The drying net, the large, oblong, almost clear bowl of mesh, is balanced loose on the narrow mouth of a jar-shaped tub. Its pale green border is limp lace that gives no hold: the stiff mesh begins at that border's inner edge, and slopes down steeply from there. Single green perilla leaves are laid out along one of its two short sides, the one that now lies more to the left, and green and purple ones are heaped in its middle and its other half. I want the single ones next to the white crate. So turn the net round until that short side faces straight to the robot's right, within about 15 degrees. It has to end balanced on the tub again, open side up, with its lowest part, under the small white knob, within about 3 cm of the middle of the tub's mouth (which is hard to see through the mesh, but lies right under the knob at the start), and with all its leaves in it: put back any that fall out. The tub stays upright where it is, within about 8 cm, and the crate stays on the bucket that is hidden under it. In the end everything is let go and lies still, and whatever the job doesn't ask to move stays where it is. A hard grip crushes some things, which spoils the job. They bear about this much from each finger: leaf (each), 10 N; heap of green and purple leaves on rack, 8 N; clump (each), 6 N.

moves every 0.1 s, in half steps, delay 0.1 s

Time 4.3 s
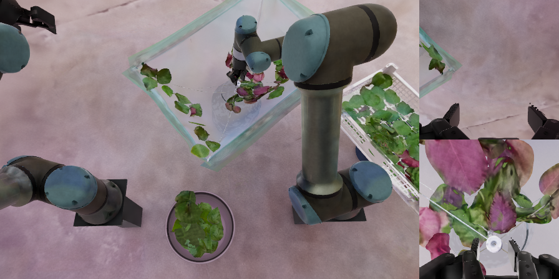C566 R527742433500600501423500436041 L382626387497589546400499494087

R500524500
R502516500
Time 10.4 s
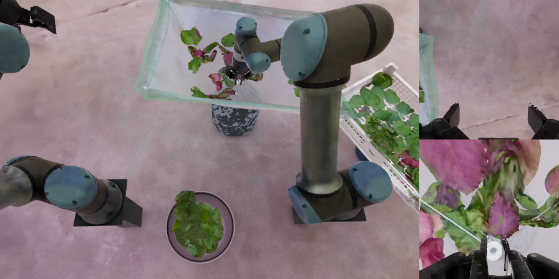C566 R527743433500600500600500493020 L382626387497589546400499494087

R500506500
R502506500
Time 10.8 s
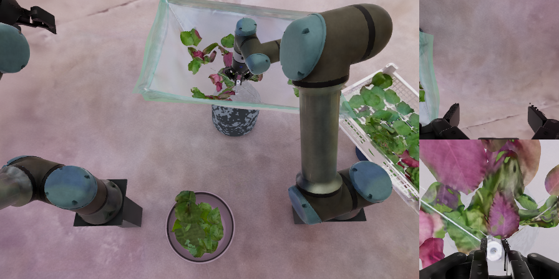C566 R527744434500600500600500494020 L382626387497589546400499494087

R502508498
R502508498
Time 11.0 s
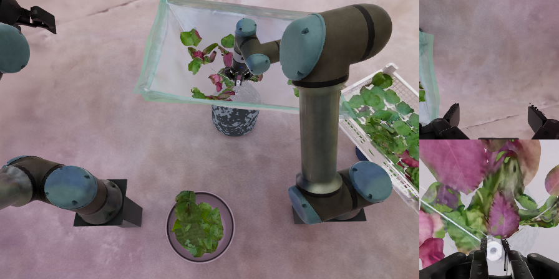C566 R527745434500600500600500494020 L382626387497589546400499494087

R502506498
R500508500
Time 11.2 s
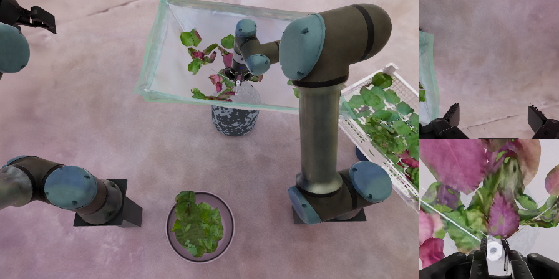C566 R527745433500600500600500494020 L382626387497589546400499494087

R500508500
R500508500
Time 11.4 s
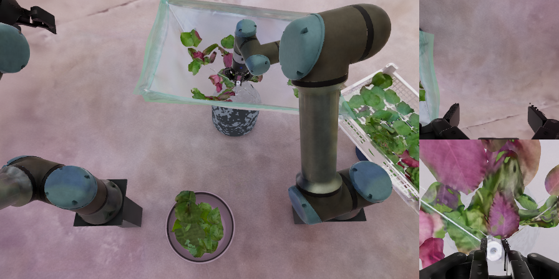C566 R527746433500600500600500494020 L382626387497589546400499494087

hold
hold
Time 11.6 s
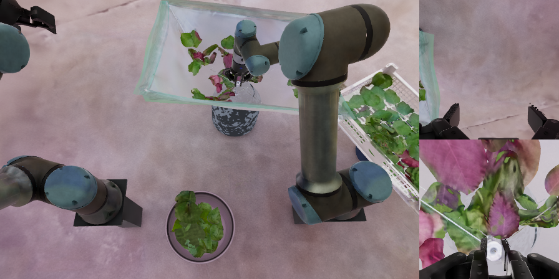C566 R527746433500600500600500494020 L382626387497589546400499494087

hold
hold
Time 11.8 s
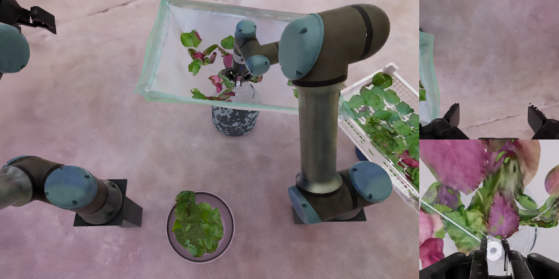C566 R527746433500600500600500494020 L382626387497589546400499494087

R500502500500500500521
R500502500500500500521
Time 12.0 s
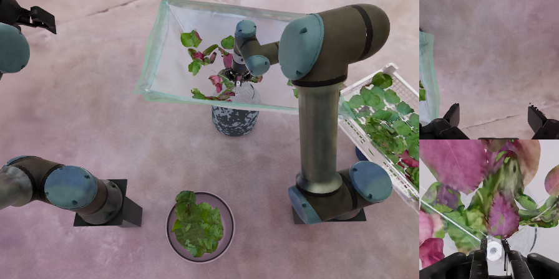C566 R527746433500600500600500494020 L382626387497589546400499494087

R500502500500500500521
R500500500500500500512
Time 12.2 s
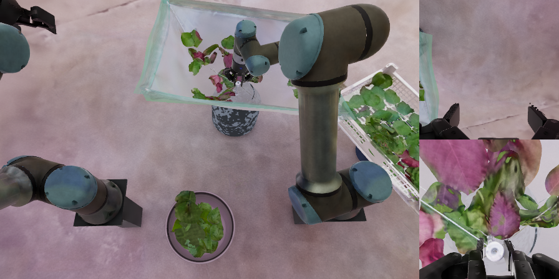C566 R527746433500600500600500494035 L382626387497589546400499494087

hold
hold
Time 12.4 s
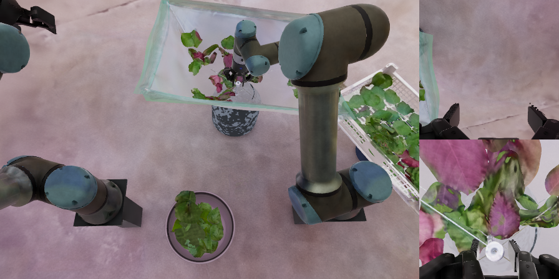C566 R527746433500600500600500494041 L382626387497589546400499494087

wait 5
R500490500
R500480500
R500452500
R500434500
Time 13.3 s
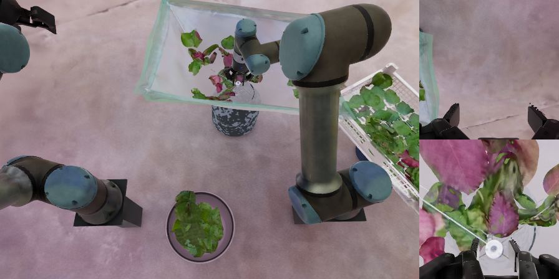C566 R527744433500600500600500494041 L382626387497589546400499494087

R500400500
R500380502
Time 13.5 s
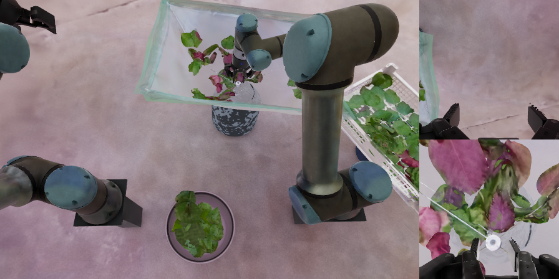C566 R527738433500600500600500494041 L382626387497589546400499494087

R500364502
R500366502
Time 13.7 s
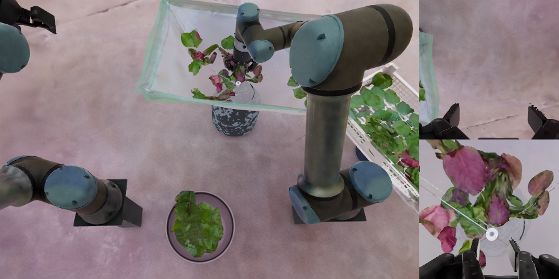C566 R527726433500600500600500494041 L382626387497589546400499494087

R500368500
R500366500
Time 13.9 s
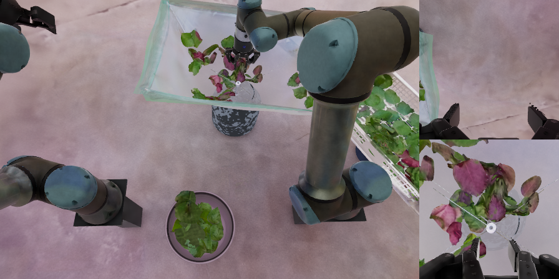C566 R527714433500600500600500494041 L382626387497589546400499494087

R500366500
R500366500
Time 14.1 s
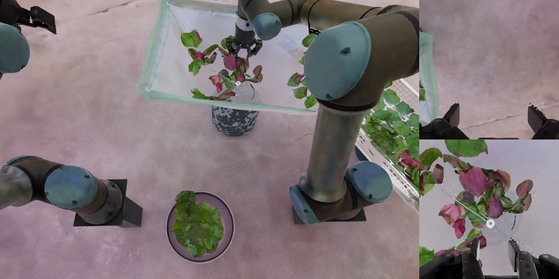C566 R527702433500600500600500494041 L382626387497589546400499494087

R500380500
R500392500
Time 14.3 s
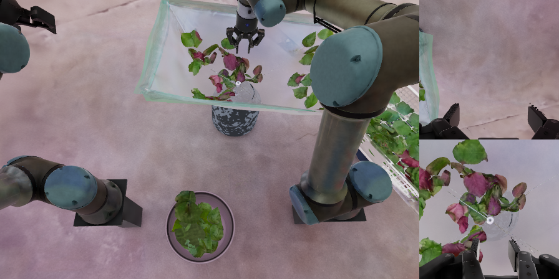C566 R528690433500600500600500494041 L382626387497589546400499494087

R500424500
R500448500
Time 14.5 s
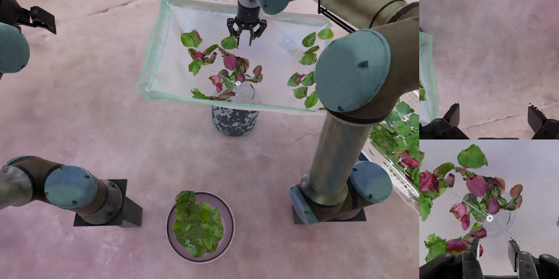C566 R528681433500600500600500494041 L382626387497589546400499494087

R500478500
R500490500
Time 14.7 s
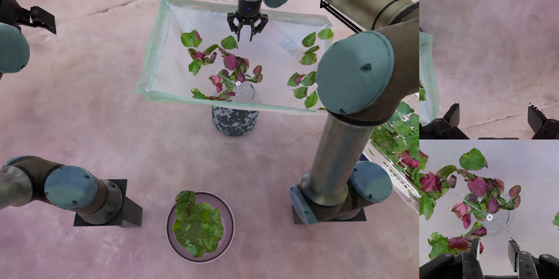C566 R528677433500600500600500494041 L382626387497589546400499494087

R500498500
hold
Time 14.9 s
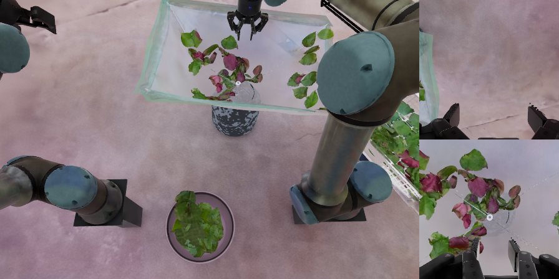C566 R527677433500600500600500494041 L382626387497589546400499494087

hold
hold
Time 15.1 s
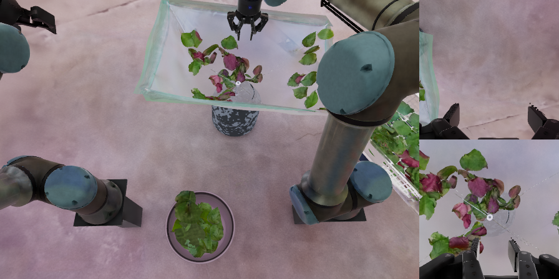C566 R527677433500600500600500494041 L382626387497589546400499494087

hold
hold
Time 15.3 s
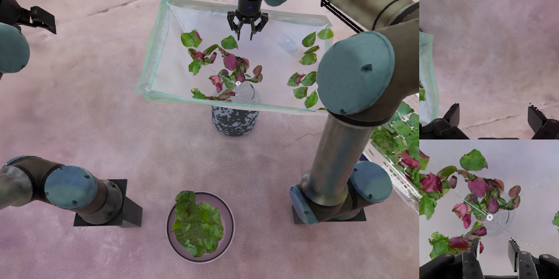C566 R527677433500600500600500494041 L382626387497589546400499494087

hold
hold
